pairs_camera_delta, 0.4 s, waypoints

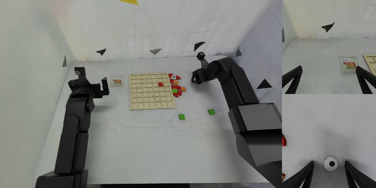R 303 -81 670, -12 19 97, 94 -30 17, 57. L -207 -63 552, -2 -62 79, 100 -3 0, 99. Base. Camera 555, 0 -50 -87

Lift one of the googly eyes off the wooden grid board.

R: position x=-1 y=-1 z=+1 rotation rx=+0.3 ry=-0.1 rz=-0.6 grip=-13 | L: position x=+0 y=+0 z=+0 rotation rx=+0.1 ry=+0.0 rz=+0.0 | base forward=+0 left=+0 turn_left=+0.0
